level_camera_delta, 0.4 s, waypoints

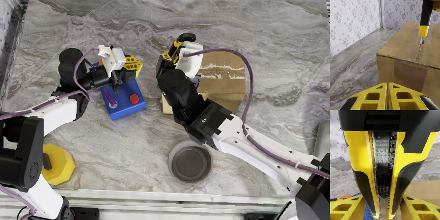R 6 689 394, -14 33 93, 94 33 2, 35. L -93 764 419, 91 14 38, 39 0 -92, 0. Camera 935, -2 94 35, 100 2 0

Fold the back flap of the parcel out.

R498495502501502502465 L500501500499500500500
